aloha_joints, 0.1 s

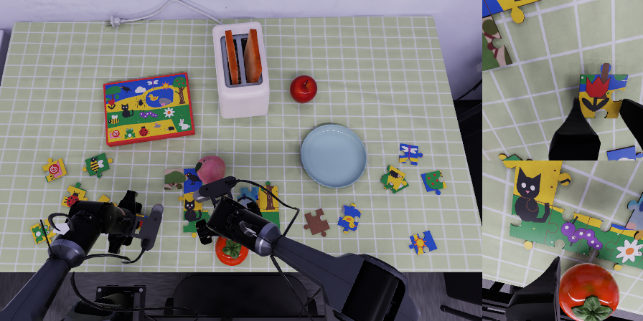R joints 59 111 -78 0 60 41, 192 22 50, 0 0 -100, 32 -95 0, 99. L joints -7 82 -35 -3 46 98, 199 267 34, -1 1 -100, -97 24 1, 49. Camera 149 -3 848, 25 -1 -97, -2 -100 0
[-0.129, 1.427, -0.604, -0.054, 0.805, 1.705, 0.49, 1.023, 1.940, -1.365, -0.004, 1.047, 0.715, 0.99]

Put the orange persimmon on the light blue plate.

[-0.232, 1.466, -0.684, -0.042, 0.820, 1.143, 0.43, 1.155, 1.810, -1.279, -0.008, 1.100, 0.607, 1.00]
